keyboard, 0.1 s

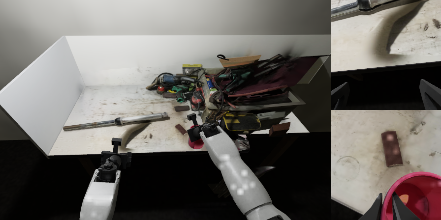R 149 736 576, -28 77 57, 90 0 44, 13. L -226 729 439, -7 62 78, 99 13 -1, 89. Base. Camera 834, 1 69 72, 100 -1 0

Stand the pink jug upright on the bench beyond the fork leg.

R> r1 x10 L> x1
